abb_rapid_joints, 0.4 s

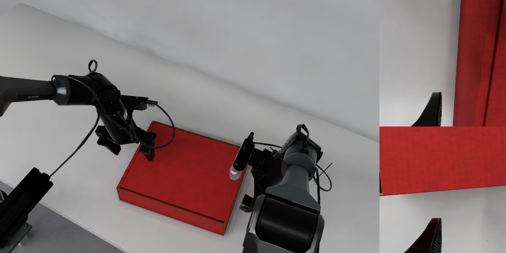R joints 5 101 -64 22 57 -100, 316 -193 82, 0 34 -94, 100 6 2, 99. L joints -30 96 -60 -11 49 -33, 271 102 91, 7 -21 -98, 13 -97 22, 87. Camera -201 -297 984, 54 28 -79, 46 -89 0
T_ROB_R: MoveAbsJ [5.2,101.1,-63.8,22.5,57.3,-100.0], vmax, fine, tool0;
T_ROB_R: g_MoveTo 99.1;
T_ROB_L: MoveAbsJ [-29.8,95.7,-60.4,-10.7,49.4,-33.0], vmax, fine, tool0;
T_ROB_L: g_MoveTo 87.0;

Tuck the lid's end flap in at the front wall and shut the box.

T_ROB_R: MoveAbsJ [-1.2,94.8,-69.3,19.0,66.8,-103.2], vmax, fine, tool0;
T_ROB_R: g_MoveTo 99.4;
T_ROB_L: MoveAbsJ [-22.4,83.0,-53.1,-9.0,50.5,-26.4], vmax, fine, tool0;
T_ROB_L: g_MoveTo 86.3;
